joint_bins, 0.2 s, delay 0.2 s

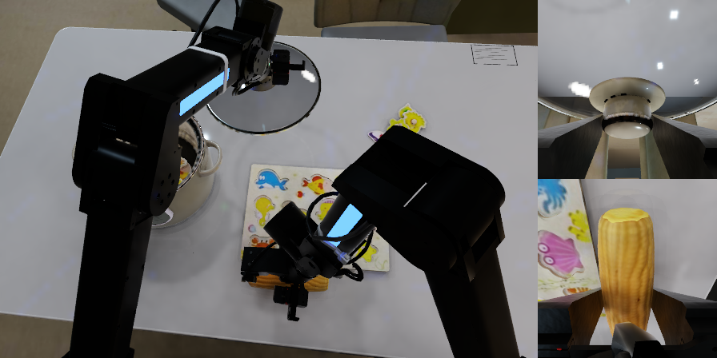R joints 47 125 43 7 -6 -38, 206 15 38, 6 31 -95, -99 13 -1, 47. L joints -22 134 107 -23 -9 -13, 564 50 214, 61 -5 -79, 10 100 1, 43. Camera -1 0 850, 46 5 -89, -1 -100 -6

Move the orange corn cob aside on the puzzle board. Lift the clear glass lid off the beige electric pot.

127 132 129 130 127 128 102 134 155 139 147 138 136 75
